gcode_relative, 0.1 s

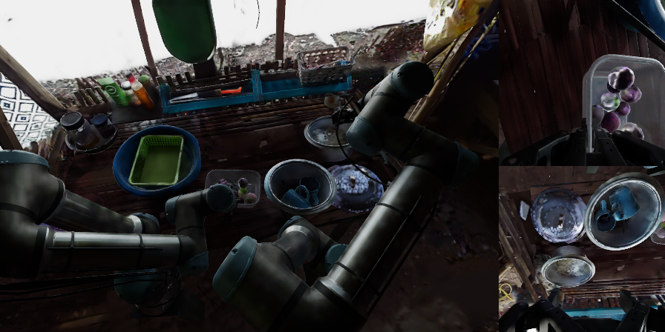R 372 -365 414, 46 0 -89, -1 100 0, 88. L 274 33 96, 37 -3 -93, 92 -10 37, 8. Camera -175 -25 1037, 55 -2 -83, -6 -100 -2

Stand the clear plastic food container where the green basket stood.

T2 G91 G1 X0.7 Y8.4 Z25.2 A-0.1 B0.1 C0.7 S0.0
